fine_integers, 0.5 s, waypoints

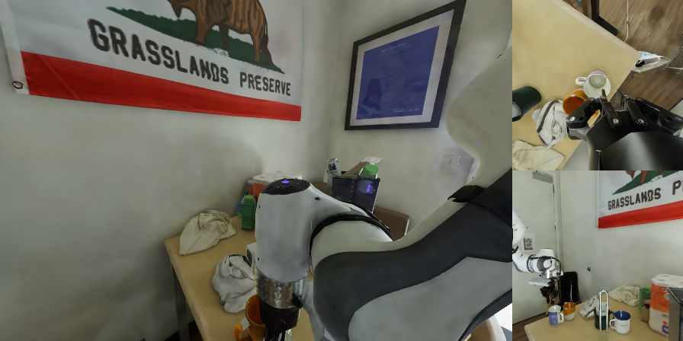R 499 331 133, 1 -2 -100, -50 86 -2, 31. Camera 344 507 544, 77 -60 -21, -61 -79 1
49932,33053,13257,-8155,30292,-281,3135

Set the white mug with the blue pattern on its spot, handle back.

49650,33129,7718,-8148,30265,-237,3118
